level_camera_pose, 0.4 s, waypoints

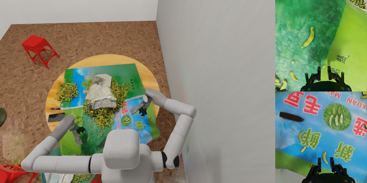R 39 1199 501, -22 96 -14, -55 0 84, 24. L -498 1273 355, 0 100 0, -89 0 -46, 19. Camera 1302, 0 85 52, 100 0 0
R510800375478596486445500584024 L376818339500600500411500454019

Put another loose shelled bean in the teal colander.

L376824339500600500412500453019
